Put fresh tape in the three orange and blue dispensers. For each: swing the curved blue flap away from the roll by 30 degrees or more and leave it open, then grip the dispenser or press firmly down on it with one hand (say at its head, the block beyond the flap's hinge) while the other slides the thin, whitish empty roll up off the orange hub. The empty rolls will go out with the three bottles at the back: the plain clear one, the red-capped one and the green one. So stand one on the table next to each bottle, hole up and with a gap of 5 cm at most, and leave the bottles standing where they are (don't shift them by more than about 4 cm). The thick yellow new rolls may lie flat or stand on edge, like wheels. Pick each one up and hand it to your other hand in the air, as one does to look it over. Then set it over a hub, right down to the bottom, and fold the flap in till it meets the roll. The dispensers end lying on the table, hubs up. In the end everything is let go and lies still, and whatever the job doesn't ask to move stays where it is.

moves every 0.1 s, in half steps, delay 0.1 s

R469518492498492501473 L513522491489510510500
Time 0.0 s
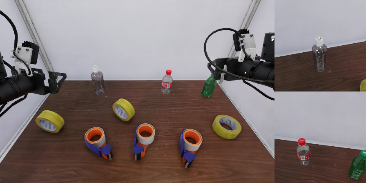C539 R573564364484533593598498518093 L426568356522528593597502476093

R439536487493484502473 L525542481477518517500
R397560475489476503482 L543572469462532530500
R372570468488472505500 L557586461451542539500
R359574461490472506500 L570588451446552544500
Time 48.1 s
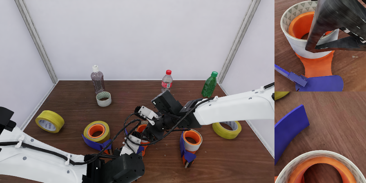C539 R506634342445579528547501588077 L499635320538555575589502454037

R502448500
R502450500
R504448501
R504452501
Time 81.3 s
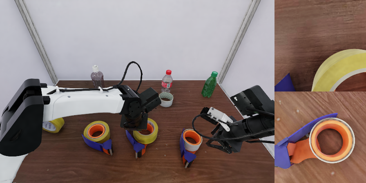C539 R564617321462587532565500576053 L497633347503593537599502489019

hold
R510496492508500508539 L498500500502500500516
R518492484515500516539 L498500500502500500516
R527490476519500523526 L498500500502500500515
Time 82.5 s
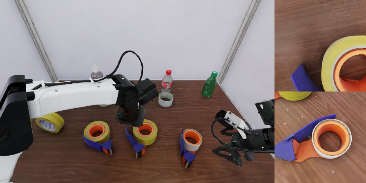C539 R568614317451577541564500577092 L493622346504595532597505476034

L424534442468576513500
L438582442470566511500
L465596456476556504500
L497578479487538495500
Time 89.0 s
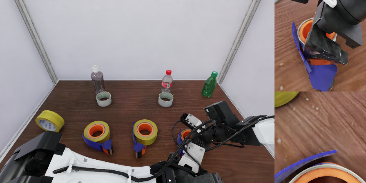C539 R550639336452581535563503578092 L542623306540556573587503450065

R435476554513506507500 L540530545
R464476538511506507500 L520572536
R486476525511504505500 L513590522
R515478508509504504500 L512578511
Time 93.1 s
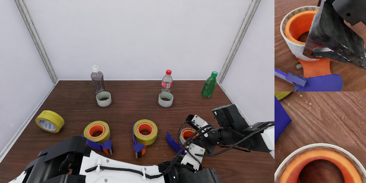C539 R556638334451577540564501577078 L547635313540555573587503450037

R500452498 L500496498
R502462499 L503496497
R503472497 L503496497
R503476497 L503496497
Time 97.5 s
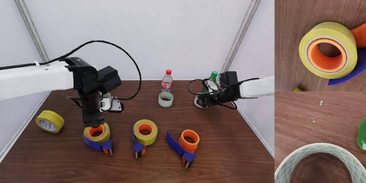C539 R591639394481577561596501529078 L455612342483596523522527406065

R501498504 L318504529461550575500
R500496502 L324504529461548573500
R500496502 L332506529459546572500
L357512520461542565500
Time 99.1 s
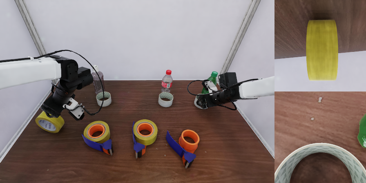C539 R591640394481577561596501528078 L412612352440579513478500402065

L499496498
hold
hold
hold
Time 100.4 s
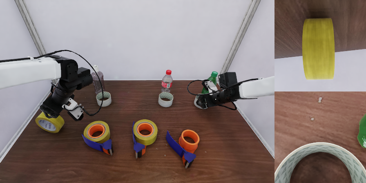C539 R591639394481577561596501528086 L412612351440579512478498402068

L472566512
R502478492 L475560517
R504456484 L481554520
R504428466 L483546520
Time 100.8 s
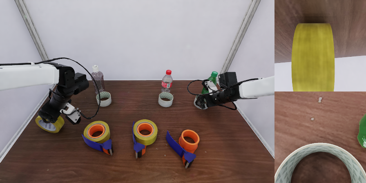C539 R591639394481578560596501528092 L406620351439579509483498402070

R503400453506500499500 L483544518
R495402443508498500500 L490532514
R486428431504496501500 L495522511
R488476441 L501514511
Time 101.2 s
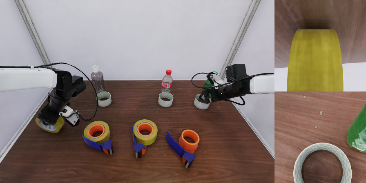C539 R591624390482574564596500528092 L404624352440580510483499401070

R488508458492496500500 L502512507
R488520472492496500500 L501512504
R489522479494496501500 L499512504
R490518481494496501500 L500510502
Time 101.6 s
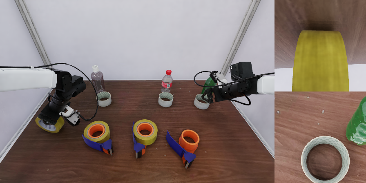C539 R591621386482575564596500528092 L404625353441580511482500402070

R490516483 L500508502
R491510487 L500506502
R492504492 L502504500
R493500496
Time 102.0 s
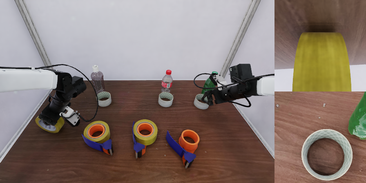C539 R591623384482576562596501528092 L404626353440579512481500402070

R492496498
R494496499
R496494501
R498494501
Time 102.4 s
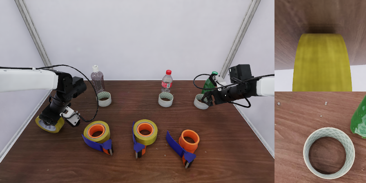C539 R591623383481576562596501529092 L404626353440579512481500402070

hold
hold
hold
R472484481497500503462 L498498500500498500460
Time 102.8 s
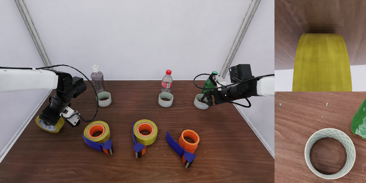C539 R591623383481576562596501529092 L404626353440579512481500402070

R444470459494502509462 L498498500500498500460
R406450431488502514474 L500498500500498500472
R388440413481506518500 L502498500500498500488
R384442401474510520500 L500498500500500500488
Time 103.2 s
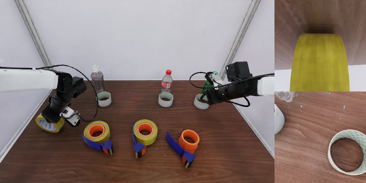C539 R582618379476576561594503533054 L404626353440579511481500402042

R388448396468514521500 L500498500500498500488
R389448399468518521500 L506474499500502498490
R390438405469520519500 L513448499503504497490
R389434407470522520500 L551426492512518484490
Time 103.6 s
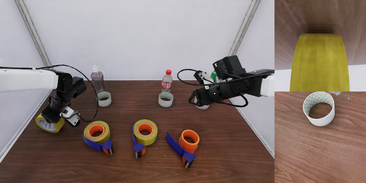C539 R557607361464578550591519536054 L404626353440579511481499402042

R391434409470522520500 L587408489521532472490
R396440413471524518500 L635398480533550459490
R401442416471524516500 L661392472540562448490
R422452433476524513500 L670408470541568444490
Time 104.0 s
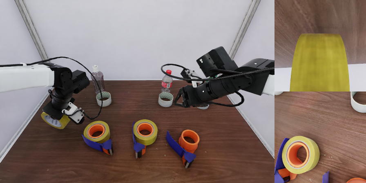C539 R536595345455579541588533534054 L416616351451584525468509406042

R438464452479522509500 L676426471541568442490
R472490481483522502500 L684436479542570440490
R491506502486520497500 L695436484545572435490
R504518516491518494500 L705434487550574430490
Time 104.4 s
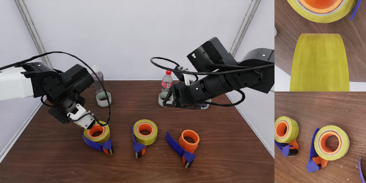C539 R525586335449578536586542529054 L439607343483586548444531423042

R505520520494516492500 L711430488554574425490
R503516519498512493500 L719432490555576421490
R503514521499512494500 L725428490557576417490
R502512519499510494500 L723430491558576415490
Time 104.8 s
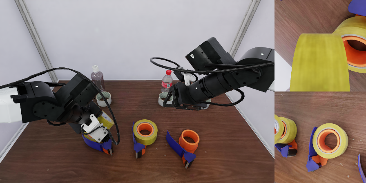C539 R526588335452580535588542524054 L464608338521578558433555450042

R501506513501506496500 L721428489558574413490
R502500507 L697430493553564418490
R501498502 L675432494547556425490
L631420493541542436490
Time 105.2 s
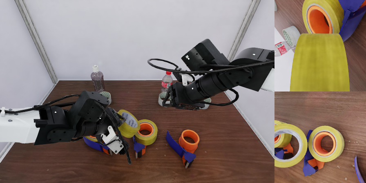C539 R526589337455582537589540521054 L487613335554562557438575477042

L592400496534530445490
L562386501530520452490
L547390501527514457490
L539404499523512465490
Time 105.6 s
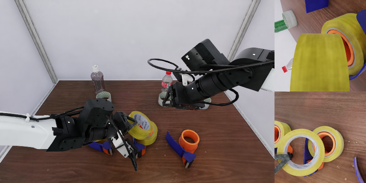C539 R526589337455582537590540521054 L496613335566552554445582489042

L533412498520512468490
L532416497518510469490
L527422498517508471490
L520430501514504475490
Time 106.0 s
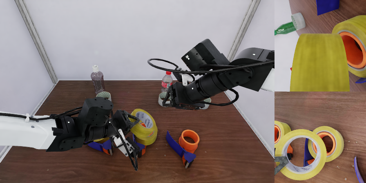C539 R526589337455582537590540521054 L499610334571547553448585493042

L516442504512502478490
L511458507508500483490
L506476508507498489490
L503492505
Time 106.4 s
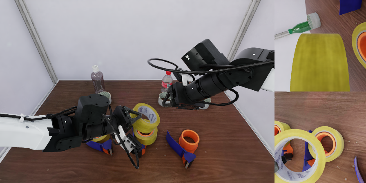C539 R526589337455581537589540521054 L501603334576538554456590499042

L501500504
L499504504
L497508503
L498508501
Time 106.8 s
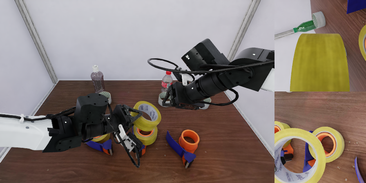C539 R526589337455581537589540521054 L501601334577535554458591500042

L498508501
L498508501
L500508502
L500506500
L500506500
L500506500
R490516508 L500506500
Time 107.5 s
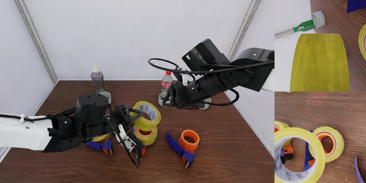C539 R526589337455581537589540521054 L501601334576535555458591500042

R480534516500500502500 L500506500
R470548521 L500506500
R462560528 L500506500
R465550524 L500506500
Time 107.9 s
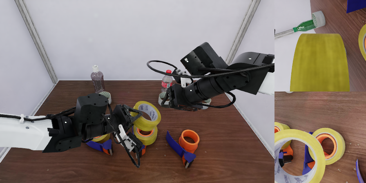C539 R525592338454580538589540521054 L501601334576535555458591500042

R466550520498500501500 L500506500
R469544517 L500506500
R472538514 L500506500
R472542512 L500506500
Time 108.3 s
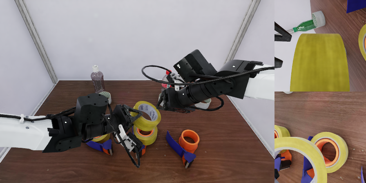C539 R522597341454580539589541522054 L501601334576535555458591500042

R476542506 L500504500
R478540505
R483534504
R483532504494502499500
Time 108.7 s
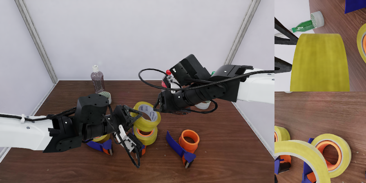C539 R519600342453579538588541523054 L501602334576536554458591500042

R483534504494502499500
R483538502494502499500
R483540502494502499500
R487534501494504499500
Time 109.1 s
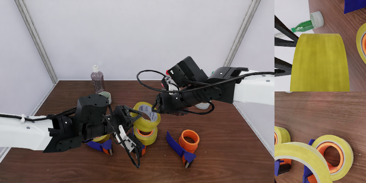C539 R518602343453579539588541523054 L501602334576536554457590500042

R489528501494504499500
R491524502494504499500
R492524500492504498500
R492524500492502498500
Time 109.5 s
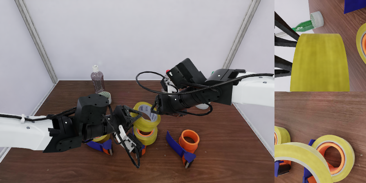C539 R517603343452579538588542523054 L501602334576536554457590500042

R492524500492502498500
R494520501494502499500
R496510501
hold
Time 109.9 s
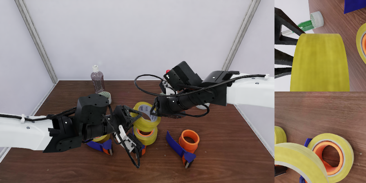C539 R517606343454581537589541521054 L501602334576536554457590500042

R498496500
hold
hold
R500498500500500500460
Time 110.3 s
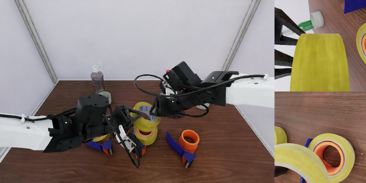C539 R517606343454581537589542521054 L501602334576536554457590500042

R500498500500500500460
R500498500500500500466
R498496500500498502487
R498496500500500502487
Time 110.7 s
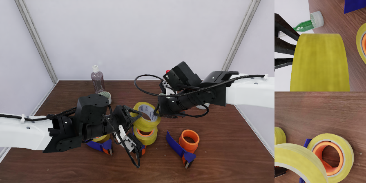C539 R517606343454581537589541520019 L501602334576536554457590500042

R498496500500500502487
R498496500
R498496500
R498496500
R498496500
R498496500
R498496500
R498496500
R498496500
R498496500
R498496500
hold
R498496500
R498496500
R498496500 L500500500500500500529
L500500500500500500529
R498496501 L500500500500502500524
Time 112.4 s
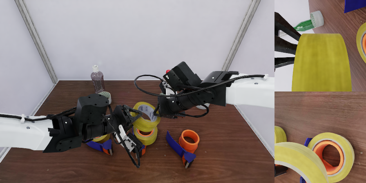C539 R517607342454581536589542520019 L501602335576535555458591500057

R501496506 L498506500
R502496509507500498490 L497512497
R502496509507500498490 L497512497497500505500
R502496507507500498490 L497512497497500505500
R501496506 L497512497
R501496506 L497510497
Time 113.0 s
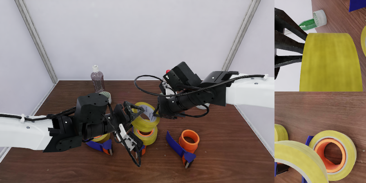C539 R516607342453581535588543520018 L501601335576534555459591501070

R501496506 L475498484
R499496504 L454486468
R499496504 L435470455
R497496503 L420468447498500501500
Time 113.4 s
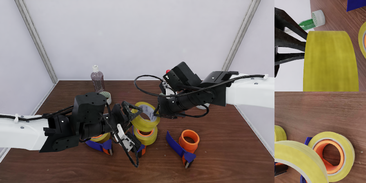C539 R517607342454581536589542520018 L499598333576535555458591500070

R531488499505498497490 L429446462493498502500
R566480498508498494490 L439422479487496503500
R612468488513496489490 L448402495481492503500
R651458480516496485490 L453378507477490503500
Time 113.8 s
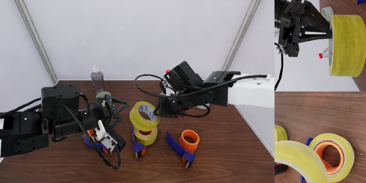C539 R519605342453580538588540524018 L489584328577531555462592502070

R671460466517494482490 L438374516471484499500
R674472454518490478490 L424388516465482500500
R670498437515488473490 L398416514451476496500
R667520426512486468490 L378436509444472494500
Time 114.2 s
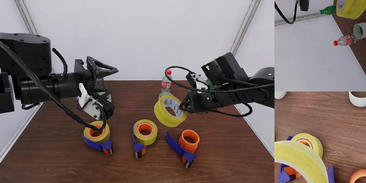C539 R542595340457576549590532529018 L482556331575529559468595494070

R657546415511486466490 L355474495433464486500
R650564409509484465490 L342500480427460478500
R629588410507484465490 L342550457421456468500
R612602414504484466490 L349576442421454462500
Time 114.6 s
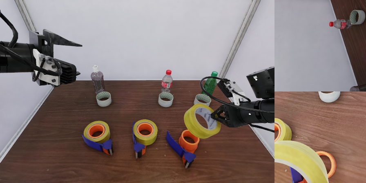C539 R567597329466575557593516534018 L459544333566536566482593468070

R575604428500484473490 L372610425424456457500
R556598442497484479490 L390644419425458455500
R526570461493488486490 L415668417427460455500
R508546475491490494490 L430670417431460452500
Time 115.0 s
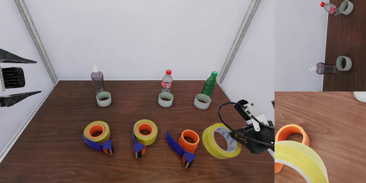C539 R581608320475575561592500538018 L435554322557541572512582444070

R498530485490492500490 L452666420439464454500
R497526489489496501490 L465664425443466455500
R495526488489496501490 L480644439452474461500
R497526489487498503490 L487626452459478467500
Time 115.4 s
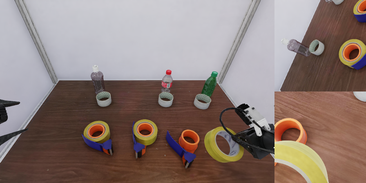C539 R582610319475575561591497541018 L425575309551544574540564434070

R497524489489498503490 L496586474467486475500
R498518491491500502490 L503560486473494483500
R499512494494500501490 L509538498480500489500
R499504496 L508532502483502494500
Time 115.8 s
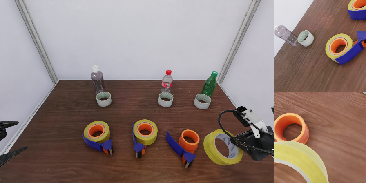C539 R581612318474577558591499542018 L423584305550545574551553433070

L508532502483502494500
L505530503485500494500
L505528503484500496500
L503518503490500498500
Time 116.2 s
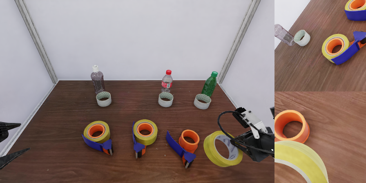C539 R581613317474578557591500542018 L424586305551547572552550431070

R500496502 L501508502494500499500
R500496502 L497506505
R501496502 L495502505
R501496502
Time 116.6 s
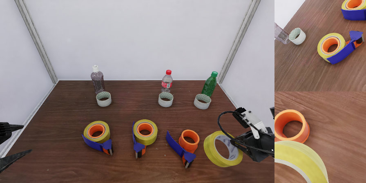C539 R581613317474578557591500542018 L424588305552549570553546429070

R501496502
R500496502 L505498495503506503500
R500496502 L503498497
R500496502
